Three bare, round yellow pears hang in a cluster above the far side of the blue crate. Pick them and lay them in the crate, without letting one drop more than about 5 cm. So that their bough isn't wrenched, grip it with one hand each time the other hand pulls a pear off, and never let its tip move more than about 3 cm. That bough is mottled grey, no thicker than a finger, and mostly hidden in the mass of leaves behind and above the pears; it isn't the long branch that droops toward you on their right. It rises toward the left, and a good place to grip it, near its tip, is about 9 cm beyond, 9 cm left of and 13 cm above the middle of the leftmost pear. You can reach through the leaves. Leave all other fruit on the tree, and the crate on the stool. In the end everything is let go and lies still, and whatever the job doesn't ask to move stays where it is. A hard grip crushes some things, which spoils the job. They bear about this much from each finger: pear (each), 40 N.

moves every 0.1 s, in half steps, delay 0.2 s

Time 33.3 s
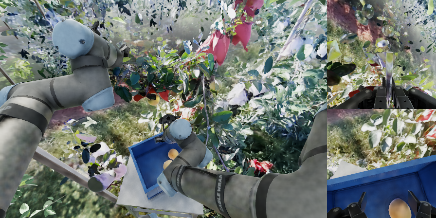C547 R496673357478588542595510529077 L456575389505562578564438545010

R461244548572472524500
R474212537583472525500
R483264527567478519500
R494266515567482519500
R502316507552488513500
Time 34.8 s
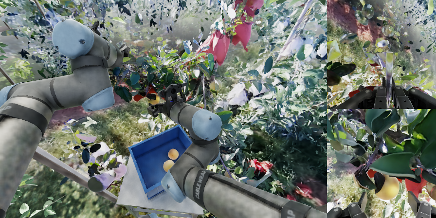C547 R488610367451542576584500555077 L456575389505562578564438545010

R494506509
R490510516
R484514525
R480514532
R477516535
R477516535
R476518537
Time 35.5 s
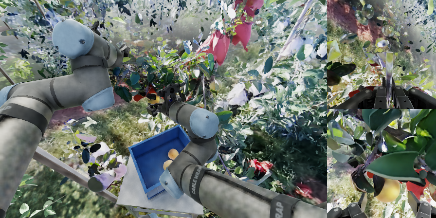C547 R487611369451542576584500555077 L456575389505562578564438545010

R477516535
R483514529
R483512527
R484512525
R487508519
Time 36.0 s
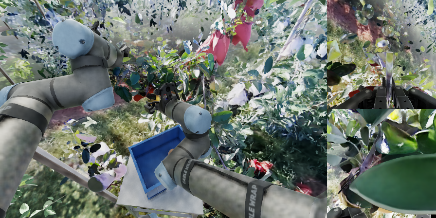C547 R484614374451542576584500555077 L456575389505562578564438545010

R490508516
R490506514
R493504511500500500460
R494502509500500500460
R494502507500500500460
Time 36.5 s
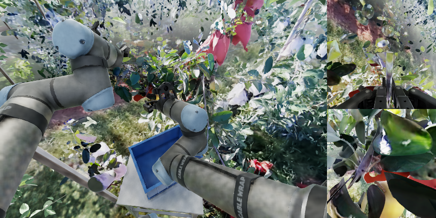C547 R482615377451542576584500555077 L456575389505562578564438545010

R497502505
R497502503500500500460
R500502502500500500460
R500504498500500500460
R503506495500500500460
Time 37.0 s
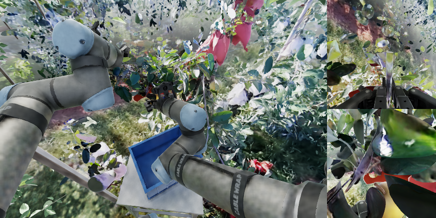C547 R481615378450542576584500555059 L456575389505562578564438545010

R506510491
R507512489
R507514487
R508516485
R508514485
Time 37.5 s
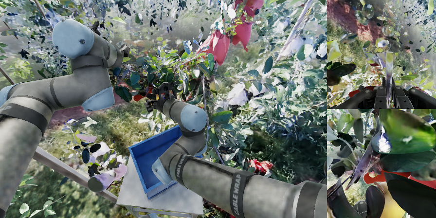C547 R482616377450542576584500555059 L456575389505562578564438545010

R508510485
R507504487
R507502487
R505502489
R504500491
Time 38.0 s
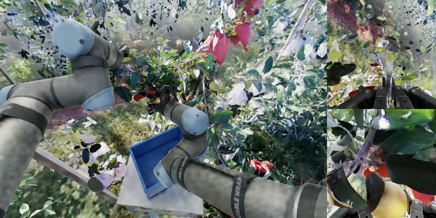C547 R483618376451543576584500555059 L456575389505562578564438545010

R504500491
R504500491
R504500491
R504500491
R504500491
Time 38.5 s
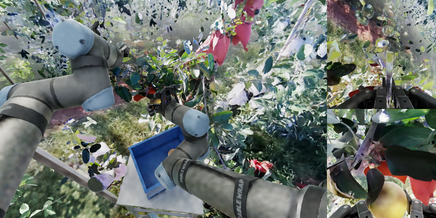C547 R484619375451543576584500555059 L456575389505562578564438545010

R504498491
R504498491
R504498491
R504498491
R504500491
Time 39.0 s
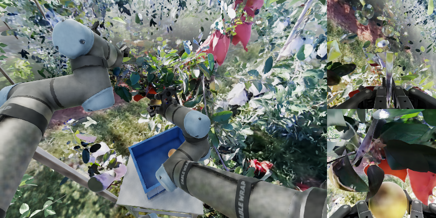C547 R484619374451543576584500555059 L456575389505562578564438545010

R504498493
R503498495
R501498496
hold
hold
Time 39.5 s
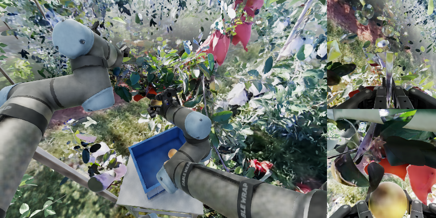C547 R485619372451542576584500555059 L456575389505562578564438545010

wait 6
R490540491494494490490
R469642459479478468490
R453774406458454438490
R456758411459456440490
R469706424466464453490
R485764379453452441490
R494704400464462456490
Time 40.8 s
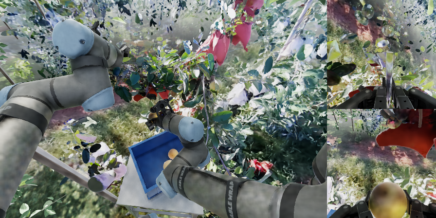C547 R480641365451560563575493565059 L456575389505562578564438545010

R511778340445446441490
R514718368456456454490
R533738335447450450490
R529674373460462463490
R533650383463468468490
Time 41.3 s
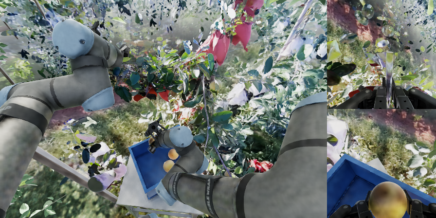C547 R479676348458583537556492582059 L456575389505562578564438545010

R526598420474478479490
R517562447483486485490
R512536470490492491490
R506520483495496495490
R504510491
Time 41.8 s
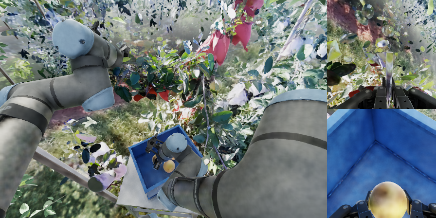C547 R483696333468593516542499591059 L456575389505562578564438545010

R501506494
R500504498
hold
hold
hold
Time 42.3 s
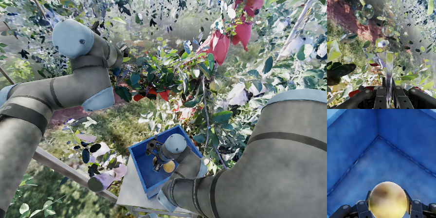C547 R484698331469594514541500591059 L456575389505562578564438545010

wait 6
R498510501 L502498499
R495520503 L504494499
R493530504 L504492501
R491536504 L506490501
R488538505 L506488501
R486540505 L506490501
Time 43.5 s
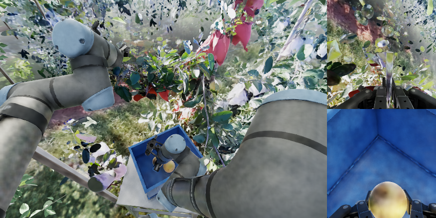C547 R483700331469594514541500591059 L456574389505562578564438545010

R487538503 L504492499500500498514
R487536503 L502494499500500498508
R491528502 L503494497500500498520
R491524502 L501494494500500500520
R496516501500500500518 L499488487500500500525
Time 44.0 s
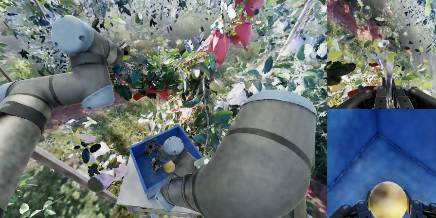C547 R482705332469594514541500591059 L457573389506562578564438545015

R496512499500500500518 L499484481500500500526
R499504498500500500518 L496480476500500500526
R501498496500500500518 L496476474500500500524
R503494497498500500517 L496476474500500500511
R507484496 L495474470500500500510
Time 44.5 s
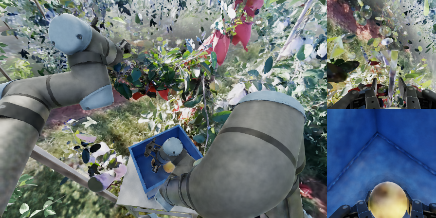C547 R481707333469594514541500591067 L457572387506562578564437545044

R510474494 L496472466
R510478494 L497478472
R512472493 L495476470
R512470493 L495474470
R510476494 L496478476
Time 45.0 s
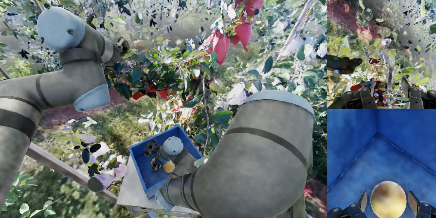C547 R481705332469594514541500591077 L457568383506562578564437545055

R508480494 L496482483
R505486495 L497488489
R505490495 L498492493
R505490495 L499496496
R505492497 L499496498
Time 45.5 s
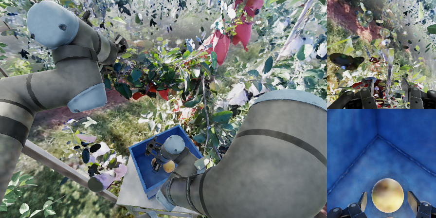C547 R483701332469594514541500591077 L457566380506562578564437545055

R505492497
R505492497
R505492497
R505492495
R503492495
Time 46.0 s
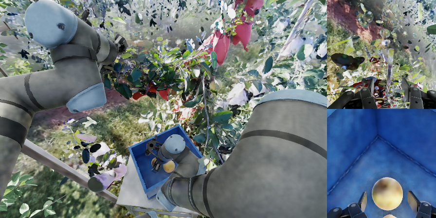C547 R483700332469594514541500591077 L456565380506562578564437545055

R503494495
R503496497
R503498497
hold
hold
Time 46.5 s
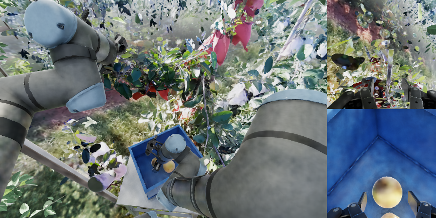C547 R483699331469594514541500591077 L456565380506562578564437545055

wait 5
R502482509502506500500
R510436527502522500500
R523372549502544500500
R543308566503564503500
R563264569503578503500
R557306553503564503500
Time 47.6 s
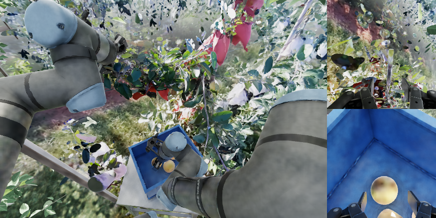C547 R485692333470594516548500588077 L456565380506562578564437545055

R566312541505562505500
R557350527503550505500
R543394517503536503500
R528432511501522502500
R515462506501512502500
